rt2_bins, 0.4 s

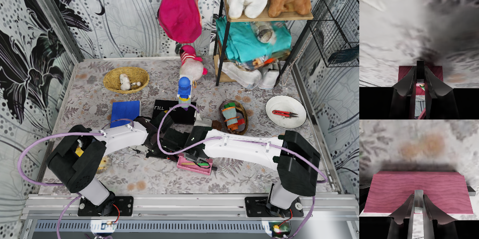R 176 -29 76, 47 -11 -88, -23 -97 0, 10. L 183 59 17, -7 -25 -96, 97 -25 -1, 9. Camera -117 6 852, 50 3 -86, 1 -100 -3

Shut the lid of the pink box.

0 121 129 119 123 108 128 236 128 128 128 128 128 128 255
